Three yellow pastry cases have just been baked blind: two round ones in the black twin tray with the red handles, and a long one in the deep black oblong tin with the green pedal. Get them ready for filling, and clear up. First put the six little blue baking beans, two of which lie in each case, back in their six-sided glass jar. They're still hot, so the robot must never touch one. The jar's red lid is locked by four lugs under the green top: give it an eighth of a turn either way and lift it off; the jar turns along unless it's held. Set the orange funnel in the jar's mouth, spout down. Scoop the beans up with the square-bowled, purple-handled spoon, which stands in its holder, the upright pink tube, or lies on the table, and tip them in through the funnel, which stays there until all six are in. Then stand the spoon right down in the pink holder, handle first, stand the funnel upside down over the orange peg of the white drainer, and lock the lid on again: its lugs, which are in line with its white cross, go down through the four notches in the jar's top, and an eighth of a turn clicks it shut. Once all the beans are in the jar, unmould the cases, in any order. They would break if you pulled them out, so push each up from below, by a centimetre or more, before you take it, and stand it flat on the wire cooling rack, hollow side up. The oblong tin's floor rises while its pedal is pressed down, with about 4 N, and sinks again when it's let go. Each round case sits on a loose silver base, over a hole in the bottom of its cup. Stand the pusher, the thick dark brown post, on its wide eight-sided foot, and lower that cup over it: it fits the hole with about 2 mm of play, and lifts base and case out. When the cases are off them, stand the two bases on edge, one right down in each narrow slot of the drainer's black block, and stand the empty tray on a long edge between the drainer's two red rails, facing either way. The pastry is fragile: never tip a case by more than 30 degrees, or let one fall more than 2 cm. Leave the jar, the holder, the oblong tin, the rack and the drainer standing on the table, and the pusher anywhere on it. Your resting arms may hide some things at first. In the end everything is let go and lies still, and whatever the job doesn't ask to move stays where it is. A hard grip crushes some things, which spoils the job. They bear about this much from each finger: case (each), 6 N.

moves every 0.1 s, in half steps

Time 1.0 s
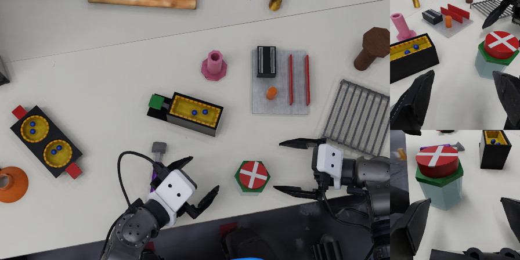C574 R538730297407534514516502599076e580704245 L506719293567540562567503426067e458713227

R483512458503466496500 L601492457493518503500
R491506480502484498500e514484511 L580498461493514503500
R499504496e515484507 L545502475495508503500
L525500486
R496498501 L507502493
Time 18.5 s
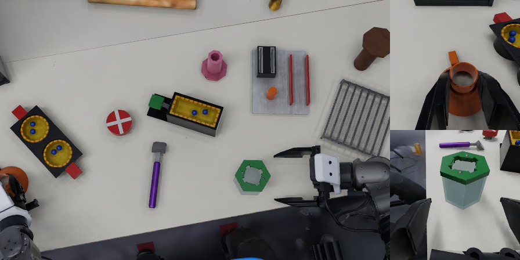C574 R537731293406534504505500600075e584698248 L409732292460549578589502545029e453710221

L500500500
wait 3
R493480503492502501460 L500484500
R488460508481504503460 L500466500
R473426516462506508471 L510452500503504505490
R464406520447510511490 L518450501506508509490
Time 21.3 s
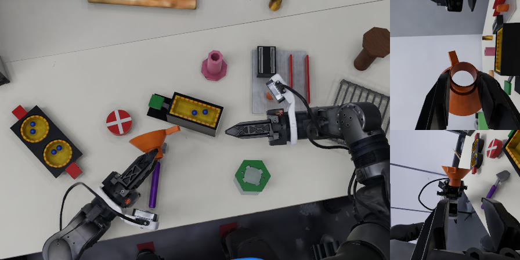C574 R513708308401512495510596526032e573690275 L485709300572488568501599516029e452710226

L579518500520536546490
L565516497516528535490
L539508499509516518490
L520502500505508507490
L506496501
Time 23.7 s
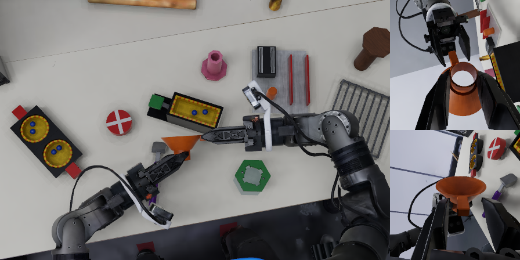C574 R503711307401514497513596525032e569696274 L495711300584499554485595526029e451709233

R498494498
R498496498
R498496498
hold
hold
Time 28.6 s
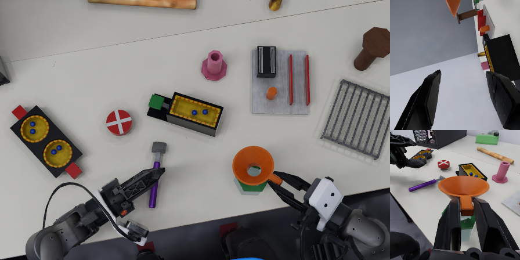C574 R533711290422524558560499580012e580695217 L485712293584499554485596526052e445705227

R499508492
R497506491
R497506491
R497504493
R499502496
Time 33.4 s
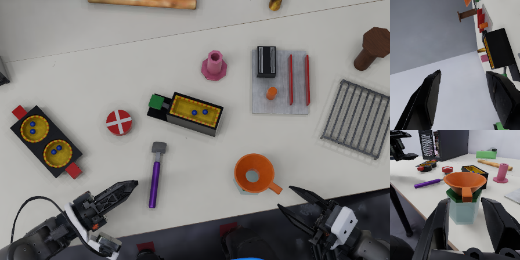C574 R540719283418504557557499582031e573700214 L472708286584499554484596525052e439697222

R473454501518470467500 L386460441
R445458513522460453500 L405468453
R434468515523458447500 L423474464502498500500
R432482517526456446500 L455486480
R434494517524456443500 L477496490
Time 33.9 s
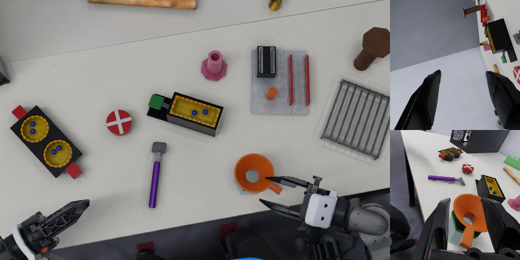C574 R527711285408525531523470592031e583697226 L455701277584498554486595526052e434685219

R434504517522456443500 L492502497
R436510515522458443500 L494504499e496484501
R438516516522458443500 L494502499e494482501
R440520516522458443500 L494502499
R442526516520458443500
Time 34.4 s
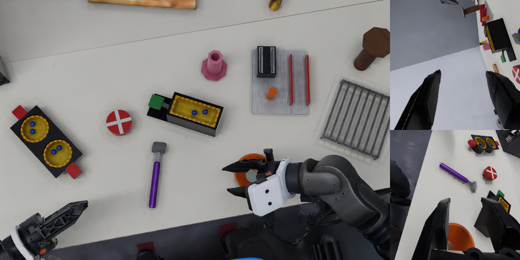C574 R511710289418557507473451583031e584693256 L455702277584498554485595526052e433684219

R444530517518460442500
R448534521519460440500
R449536526521462441500
R448536528523462441500
R450534532526462442500
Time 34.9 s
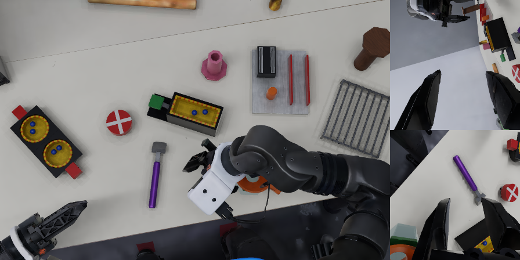C574 R497715291448585493428461557031e564686282 L455702277584498555485595526052e433683219

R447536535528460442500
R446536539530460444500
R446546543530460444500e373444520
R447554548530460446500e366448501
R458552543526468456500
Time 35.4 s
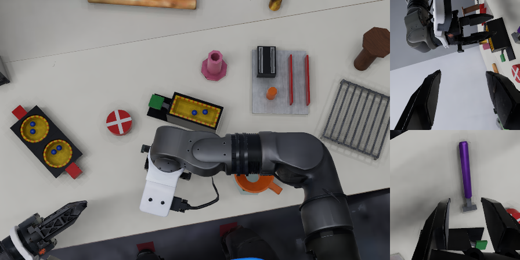C574 R483725294488599499403489521031e537676289 L455702277584499555485595526052e433683219

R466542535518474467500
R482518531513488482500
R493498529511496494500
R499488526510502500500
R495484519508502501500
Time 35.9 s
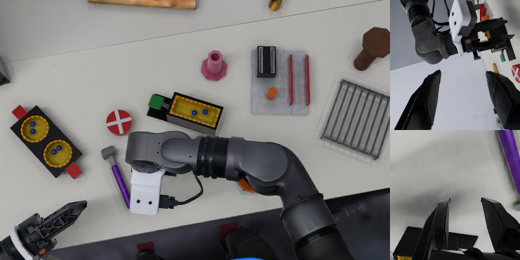C574 R481731297500600503401499512031e526675286 L455702277584499555485595526052e433683219

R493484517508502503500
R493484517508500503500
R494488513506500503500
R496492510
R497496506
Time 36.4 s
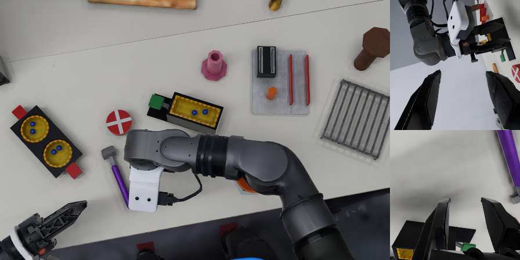C574 R480729299499600506401498512031e526675286 L455702277584499555485595526052e433683219

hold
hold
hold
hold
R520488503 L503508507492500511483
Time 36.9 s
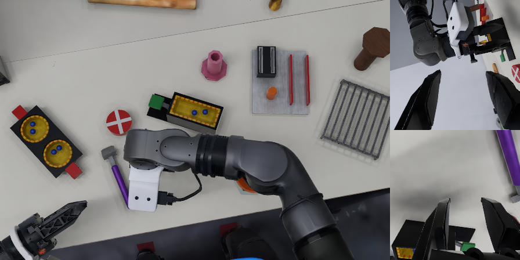C574 R480729299499600506401498512031e528674286 L454702277584500555484596525048e433683219

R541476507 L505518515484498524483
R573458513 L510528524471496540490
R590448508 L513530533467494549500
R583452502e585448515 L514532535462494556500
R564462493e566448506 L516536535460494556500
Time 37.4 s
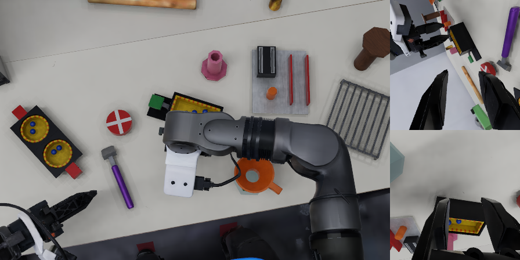C574 R497719304499600509401498514031e542668290 L456709283574540553451587502035e432678222

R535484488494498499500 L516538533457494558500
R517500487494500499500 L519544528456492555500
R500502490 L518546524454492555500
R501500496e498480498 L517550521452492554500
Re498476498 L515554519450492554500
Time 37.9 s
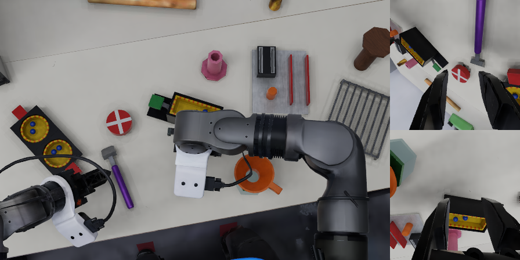C574 R500717303499600508401498512031e546663290 L459716292544581538419554478035e432675234

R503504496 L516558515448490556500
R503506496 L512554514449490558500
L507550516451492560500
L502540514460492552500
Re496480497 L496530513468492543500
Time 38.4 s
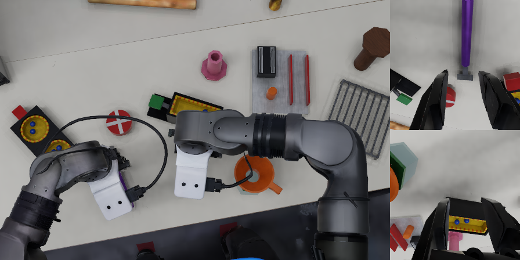C574 R500718302499600506401499513031e545662290 L463726297506599509407509463035e438679253

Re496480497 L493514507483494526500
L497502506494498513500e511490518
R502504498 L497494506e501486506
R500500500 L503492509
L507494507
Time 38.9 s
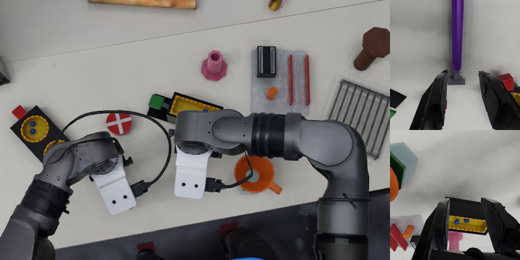C574 R500718302500600506401499513031e545660290 L462729297497600503408498460035e440679257

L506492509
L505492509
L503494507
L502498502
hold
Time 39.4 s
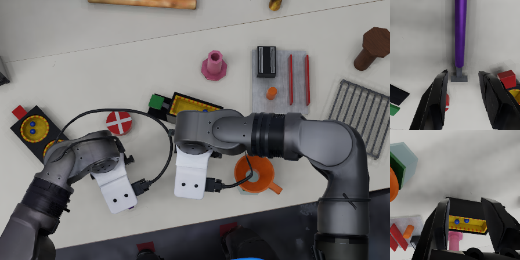C574 R500718302500600506401499513031e545659290 L462728298497600504408498461035e441678258

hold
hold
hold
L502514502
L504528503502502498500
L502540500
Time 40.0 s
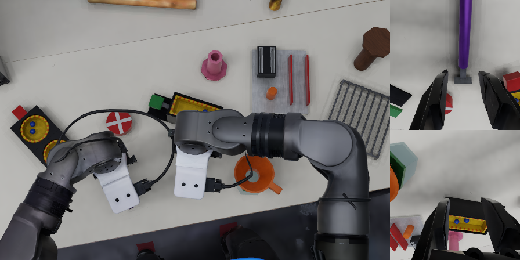C574 R500718302500600506401499513031e545659290 L463730298498600506408500462035e441679258

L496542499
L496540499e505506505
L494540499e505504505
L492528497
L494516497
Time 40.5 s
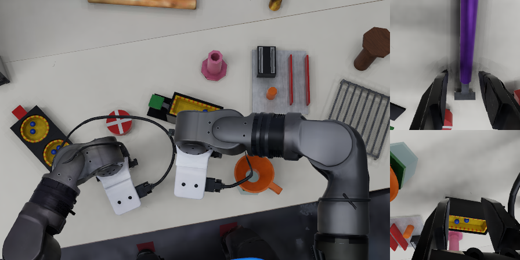C574 R500718302500600506401499513031e545659290 L463737299498600506407500462035e442681258

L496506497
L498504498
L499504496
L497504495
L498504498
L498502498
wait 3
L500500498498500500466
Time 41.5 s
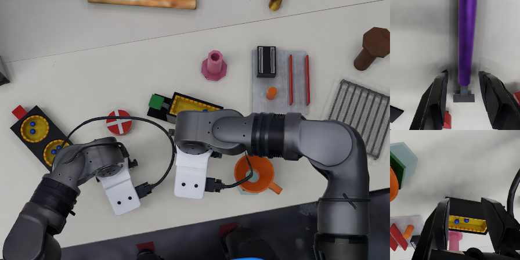C574 R500718302500600506401499513031e545659290 L463737298497600506407500462028e442681258

L500500500498500500466
L500500500500500500480
L500500500500500500489
L500500500500500500488
L500500500500502500488
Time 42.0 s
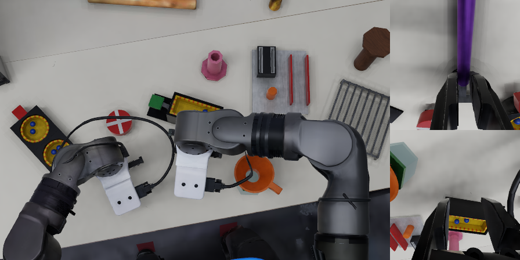C574 R500718302500600506401499513031e546659290 L463738298498600505408500462013e442681258

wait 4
R500498500494510511500 L500482500
R498494500490520521500 L500466500
R494490499482534535500 L506452501501498494490
R489488496476542546500 L510446504502496490490
R487484496473548552500 L516456511506486475490
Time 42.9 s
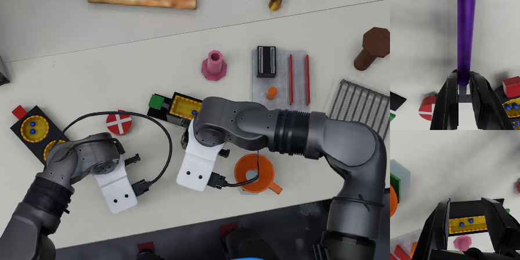C574 R500717303479598499409481536031e554661289 L462731298499600505408501460013e440678257

R483482493472550554500 L524466516511476459490
R481480493472550556500 L529474521516466444490
R485480495472550556500 L532474528517460438490
R484478497472548556500 L533472532518458434490
R482476497472548556500 L533468534520456432490
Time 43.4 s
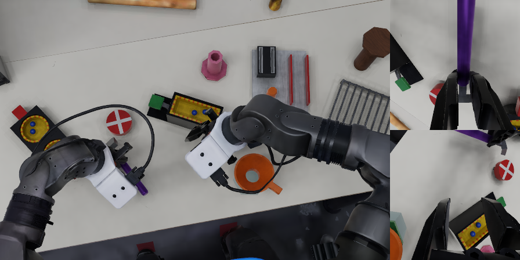C574 R499714303441581496443462572031e568667285 L467727301534592518429537440013e437679251

R482474497474548556500 L528466535520456432490
R484472499474550556500 L528464535520456432490
R486472500474550556500 L532462538522458433490
R486472500474548556500 L524462537522454433490
R486470498474548558500e531546465 L526458537522456433490
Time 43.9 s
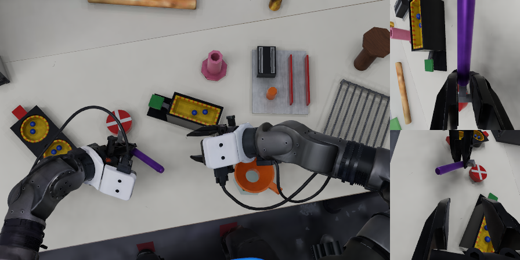C574 R497711304416553512492466594031e577675278 L472724307562565543477568430013e435685243

R486468500474548558500e524550466 L524458537522456433490
R487466502475550559500 L524456537522456433490
R487464504477550559500 L522458534522456433490
R488466500475548559500 L521458532522456435490
R490468500475548559500 L519458532520456434490
